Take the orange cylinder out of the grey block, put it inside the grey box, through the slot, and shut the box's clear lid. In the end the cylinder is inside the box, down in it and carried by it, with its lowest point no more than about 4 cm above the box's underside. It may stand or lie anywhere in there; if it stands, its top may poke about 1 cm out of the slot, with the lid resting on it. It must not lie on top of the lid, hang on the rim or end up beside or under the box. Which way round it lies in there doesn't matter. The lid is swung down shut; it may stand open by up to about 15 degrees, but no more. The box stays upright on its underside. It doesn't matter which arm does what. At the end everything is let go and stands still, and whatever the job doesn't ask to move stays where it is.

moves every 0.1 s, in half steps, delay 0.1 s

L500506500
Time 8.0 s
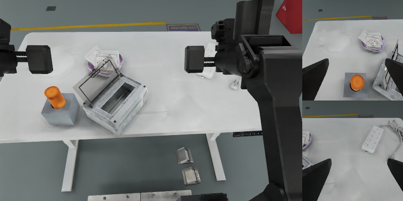C555 R545595355494566575600500507086 L426593348499561579600499502086

L503520496
L505538493
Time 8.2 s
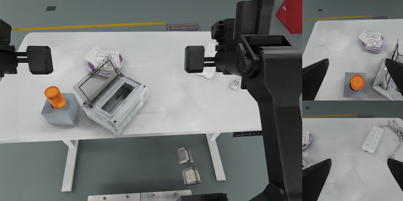C555 R545595355494566575600500507086 L426594348499561579600499502086

L506556489498502500500
L507570485
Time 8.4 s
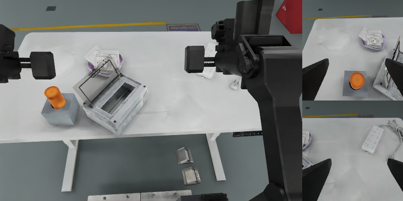C555 R545595355494566575600500507086 L426598347499561579600499502086

L507578481
L508580479
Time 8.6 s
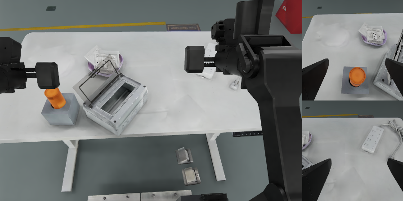C555 R545595355494566575600500507086 L427606345499562579600499502086

L508576479498502500500
L507562483
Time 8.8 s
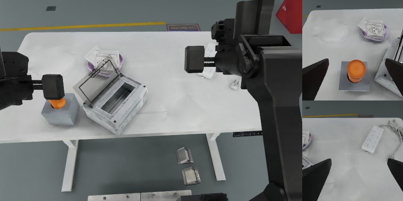C555 R545595355494566575600500507086 L428614343500562579600499502086

L504538488
L503514494
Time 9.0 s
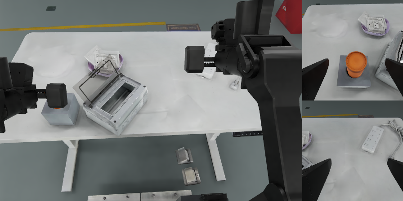C555 R545595355494566575600500507086 L428619342500562578600499501086

hold
hold
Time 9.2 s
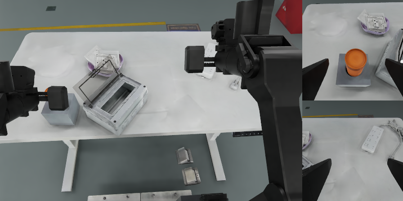C555 R545595355494566575600500507086 L428620341500562578600499501086

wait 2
L499510506
L500520514
